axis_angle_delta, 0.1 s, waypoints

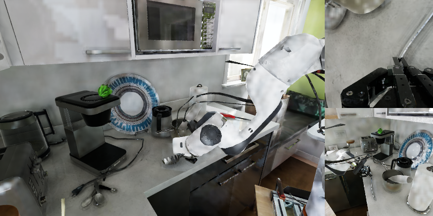R 521 -116 31, 47 -51 -72, -81 8 -59, 7. Camera 305 525 540, 42 -84 -35, -90 -44 -2

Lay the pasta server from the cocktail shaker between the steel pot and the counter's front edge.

position: 0.0 -0.1 0.0; rotation: -0.40 0.90 -0.21 0.4; gripper: 3.5
